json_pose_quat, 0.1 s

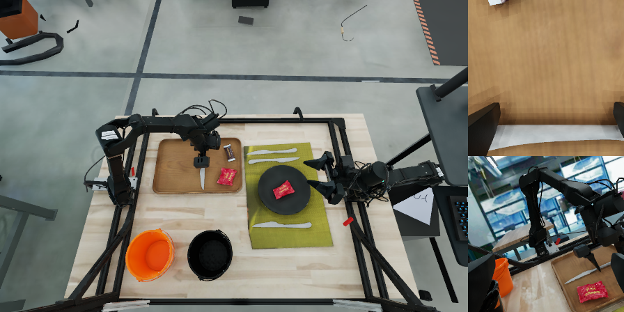R 15 -224 236, 16 98 14, 92 -10 -37, 80. L 196 138 17, 1 -18 -98, -100 1 -1, 79. Camera -254 5 919, 44 1 -90, -1 -100 -2
{"right": {"position": [0.015, -0.224, 0.236], "rotation": [0.589, -0.570, -0.321, -0.475], "gripper": 0.080}, "left": {"position": [0.196, 0.138, 0.017], "rotation": [0.062, 0.699, -0.709, 0.067], "gripper": 0.079}}

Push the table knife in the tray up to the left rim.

{"left": {"position": [0.196, 0.154, 0.015], "rotation": [0.061, 0.700, -0.709, 0.064], "gripper": 0.080}}
